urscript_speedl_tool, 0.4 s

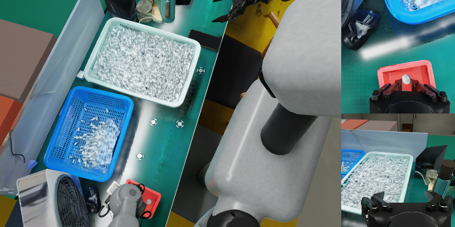R 161 811 657, -81 58 6, 8 1 100, 89. L -153 1094 6, -11 99 8, 57 0 82, 20. Camera 1109, 0 95 30, 100 0 0

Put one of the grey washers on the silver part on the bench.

speedl(in_tool([0.000, 0.000, 0.000, 0.00, 0.00, 0.00]), a=5) # right
rq_move(0) # right
speedl(in_tool([0.001, 0.001, -0.013, 0.00, 0.00, 0.01]), a=5) # left
rq_move(231) # left
